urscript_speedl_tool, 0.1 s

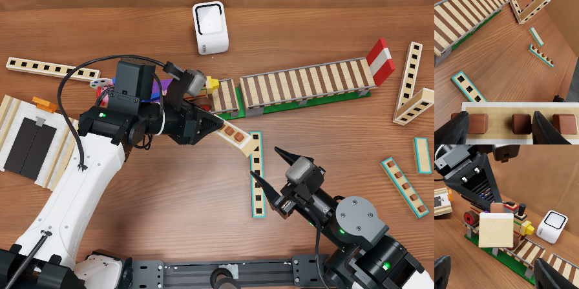R 96 636 173, -70 14 70, 69 -11 71, 57. L -7 666 270, 83 52 19, 52 -61 -59, 45. Camera 910, 1 95 31, 100 -1 0

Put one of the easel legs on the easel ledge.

speedl(in_tool([0.014, 0.003, 0.100, 0.00, 0.05, 0.00]), a=5) # right
rq_move(112) # right
speedl(in_tool([-0.008, -0.011, 0.010, -0.01, -0.03, -0.04]), a=5) # left
rq_move(255) # left
